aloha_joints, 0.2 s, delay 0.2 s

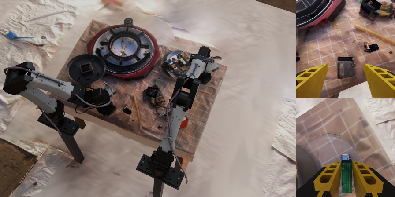R joints 4 144 122 -48 12 31, 569 -274 27, 36 -18 -92, -48 -88 -2, 21. L joints -60 67 26 -21 -27 -33, 188 106 62, 60 -13 -79, -31 -95 -9, 79. Camera -401 -417 1281, 48 24 -84, 45 -90 0
[-1.054, 1.177, 0.452, -0.369, -0.470, -0.584, 0.84, 0.063, 2.521, 2.137, -0.829, 0.208, 0.535, 0.23]

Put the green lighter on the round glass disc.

[-1.054, 1.177, 0.452, -0.369, -0.470, -0.584, 0.83, 0.062, 2.521, 2.137, -0.829, 0.218, 0.533, 0.00]
